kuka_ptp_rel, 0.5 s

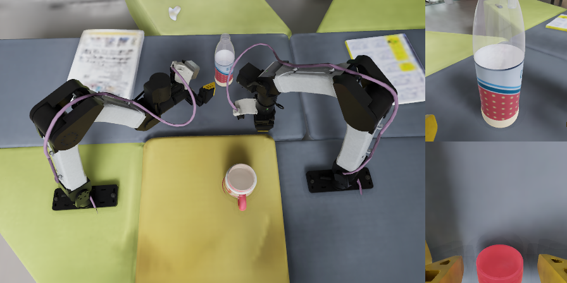R joints 44 107 66 -50 0 -44, 230 -182 24, 0 -1 -100, 100 -4 0, 53. L joints -48 112 49 52 0 0, 343 13 134, 65 -74 -19, -75 -66 0, 94. Camera -191 0 885, 38 -1 -93, -7 -100 -2

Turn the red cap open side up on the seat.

R: PTP_REL {A1 0.06, A2 -0.03, A3 0.00, A4 0.23, A5 -0.01, A6 0.00}
R: GRIP(15.0)
L: GRIP(94.4)
